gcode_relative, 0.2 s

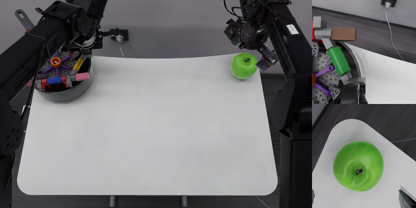R 517 -291 111, 13 -17 -98, -80 -59 0, 87. L 522 169 162, 47 17 -87, 20 -98 -9, 12. Camera 19 -13 841, 42 -2 -91, 0 -100 2

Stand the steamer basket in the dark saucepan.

T1 G91 G1 X0.0 Y0.0 Z0.0 A0.0 B0.0 C0.0 S87.8
T2 G91 G1 X-1.2 Y-0.7 Z-6.1 A-0.5 B0.0 C0.0 S0.0
